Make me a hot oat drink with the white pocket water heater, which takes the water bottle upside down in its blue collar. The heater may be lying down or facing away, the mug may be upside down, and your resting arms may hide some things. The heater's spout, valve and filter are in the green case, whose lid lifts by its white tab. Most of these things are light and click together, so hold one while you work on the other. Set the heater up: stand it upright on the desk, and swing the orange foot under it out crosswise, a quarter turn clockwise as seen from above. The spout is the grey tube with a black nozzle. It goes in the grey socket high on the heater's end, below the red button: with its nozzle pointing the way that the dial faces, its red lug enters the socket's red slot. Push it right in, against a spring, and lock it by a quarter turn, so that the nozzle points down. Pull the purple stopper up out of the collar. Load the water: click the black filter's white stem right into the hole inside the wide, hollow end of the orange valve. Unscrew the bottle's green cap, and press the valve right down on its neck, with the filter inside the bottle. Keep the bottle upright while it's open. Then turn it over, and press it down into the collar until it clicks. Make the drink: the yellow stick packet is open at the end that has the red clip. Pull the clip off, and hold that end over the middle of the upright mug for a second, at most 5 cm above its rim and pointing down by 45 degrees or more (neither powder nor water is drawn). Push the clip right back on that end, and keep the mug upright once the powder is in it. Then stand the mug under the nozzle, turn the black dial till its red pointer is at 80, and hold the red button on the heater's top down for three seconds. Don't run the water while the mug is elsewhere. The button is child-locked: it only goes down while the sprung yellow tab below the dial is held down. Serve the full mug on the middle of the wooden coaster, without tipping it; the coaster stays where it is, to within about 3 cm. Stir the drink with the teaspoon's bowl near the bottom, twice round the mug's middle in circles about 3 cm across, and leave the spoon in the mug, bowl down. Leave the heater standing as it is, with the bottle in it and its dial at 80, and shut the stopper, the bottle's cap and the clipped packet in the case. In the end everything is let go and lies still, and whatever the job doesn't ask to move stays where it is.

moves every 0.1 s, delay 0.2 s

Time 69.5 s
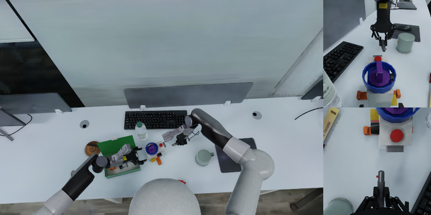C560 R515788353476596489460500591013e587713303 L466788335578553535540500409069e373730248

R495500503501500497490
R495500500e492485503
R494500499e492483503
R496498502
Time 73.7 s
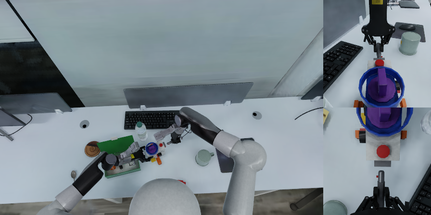C560 R508788355481598491460500591013e576703307 L475794339577553535541500409054e379739255

R492500496
R491500497
R491500497e492492501
R491500496e492490501
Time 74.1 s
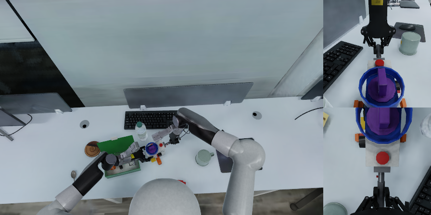C560 R505788354481598491460500592013e574701308 L475794339577553535541500409054e379739255

R489499495
R488499494
R486499492
R500500500500500500490 L502500499
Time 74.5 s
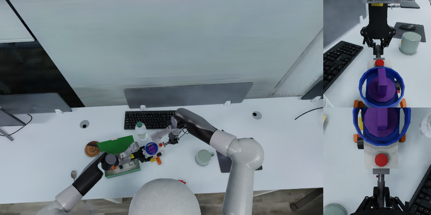C560 R505788354483598493461500592013e572699308 L475795339577553535541500409054e378739255

R500500500 L502500499
L502500499
L502500499
R502499500 L502500499
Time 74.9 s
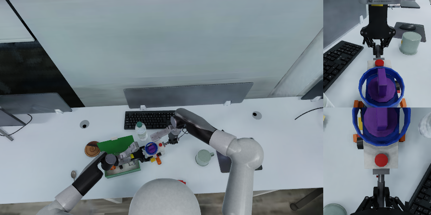C560 R505788354483598493461500592013e572699308 L475795339577553535542500409054e378739255

R506499500 L502500499
R508497501499499501490 L502500499
R509496502 L502500499
R506497503
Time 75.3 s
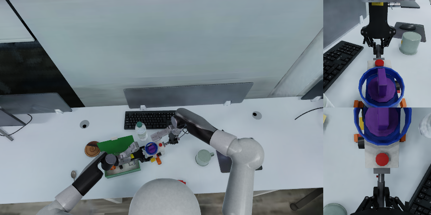C560 R506788354482598491459500591013e573699308 L475795339577553535541500409054e379739255

R504499502e500494499
R499500500e497493500
R495499499
R492500497
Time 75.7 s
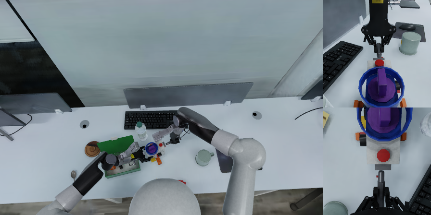C560 R507787354481598491460500592013e573698307 L475795339577553535541500409054e379739255

R492500496
R492500496
R489500495
R488500494e493494501
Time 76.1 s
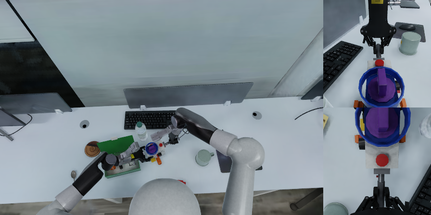C560 R504787354482598492461500592013e571696308 L475795339577553535541500409054e379739255

R490501495e492493500
R495501497
R494501497
R496501497
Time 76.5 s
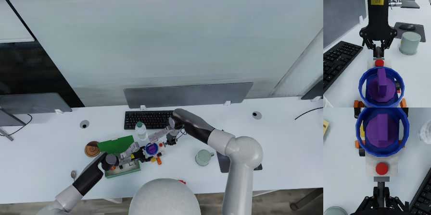C560 R501787352482598492460500592013e570695308 L475795339577553535541500409054e379739255

R497501498
R498501498
R498501498
R498501498
R498501498
R498501498
R498501498
R498501498504500503490
R498501499508500504490
R498500499512499506490
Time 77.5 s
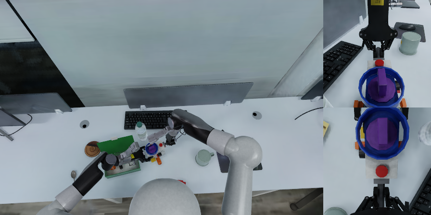C560 R501787352480598496460496592013e573694307 L475795339577553535541500409054e379739255

R498500499516499508490
R498500499517500509490
R499500498517500509490
R499500498517499508490
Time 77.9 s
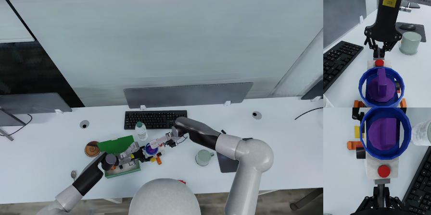C560 R500787352472595514461475589013e581694304 L475795339577553535542500409054e379739255

R499500498517499508490
R499500499517500509490e526518488
R499500499517500509490e525521488
R499500498517500509490
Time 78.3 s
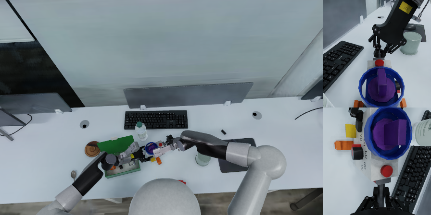C560 R500787353462585537465449579013e592698299 L475795340577553535542500409054e379739255

R499500499517500509490 L502500498
R499500499517500509490 L502500498
R499499499517500508490 L502500498
R499499499517500508490 L502500498
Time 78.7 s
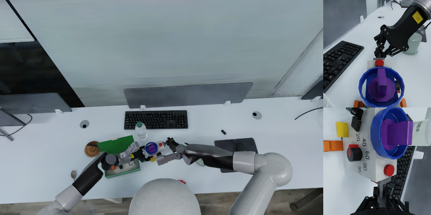C560 R500787353453568557472428563013e599706295 L475795340577553536542500409054e379739255

R499499499517499508490 L502500498
R499499499518499509490 L502500498
R499499499518500509490 L502500498
R499499499517500508490 L502500498
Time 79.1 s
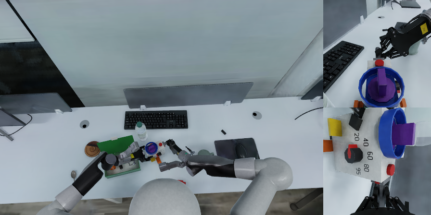C560 R500786353446543572482410540013e602715293 L475794340577553536542500409054e379739255

R499499499517500508490 L502500498
R498499500518500508490e497532494 L501500498
R498499500518499508490e495534494
R498498500518500509490
